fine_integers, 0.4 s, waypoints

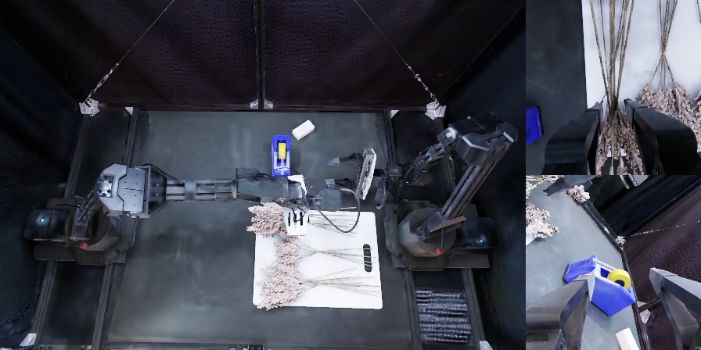R 154 -199 124, 3 100 5, 58 -5 82, 54. L 35 -118 110, -2 -35 -94, -100 -1 3, 20. Camera -168 -18 971, 34 1 -94, 2 -100 0
15359,-19899,12447,-6076,-18222,-19272,5406,3505,-11828,11009,20294,-20022,3431,2028

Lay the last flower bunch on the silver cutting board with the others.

18321,-21881,12356,-11608,-13162,-15254,5536,3580,-18417,4375,20146,-20053,3139,0
